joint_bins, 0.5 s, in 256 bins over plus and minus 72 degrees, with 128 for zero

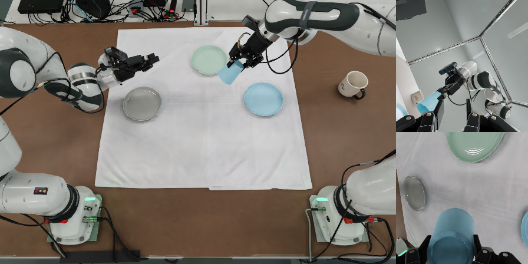R joints -5 23 35 -107 29 127 4, 516 -126 218, -19 55 -81, 4 -82 -57, 62. L joints -3 32 -5 -126 -111 81 90, 536 199 261, 17 -93 33, -41 24 88, 36. Camera -93 11 1018, 38 2 -93, 0 -100 -2

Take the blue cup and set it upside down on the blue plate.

137 118 115 105 85 141 146 62 127 128 128 128 128 128 128 103
